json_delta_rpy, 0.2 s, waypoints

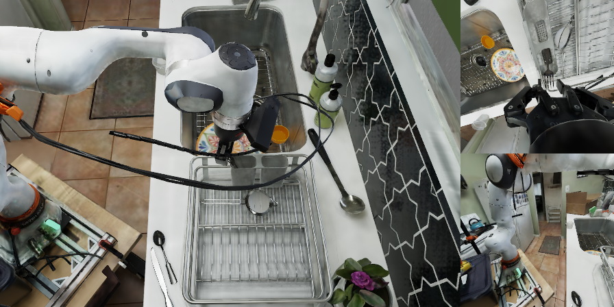R 490 381 163, -5 -4 -100, 28 -96 3, 44. Camera 752 -11 965, -27 43 -86, 84 54 0

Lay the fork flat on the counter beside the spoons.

{"arm": {"position": {"x": 14.6, "y": 3.0, "z": -10.9}, "rotation": {"roll": 0.0, "pitch": -1.8, "yaw": 0.6}}}
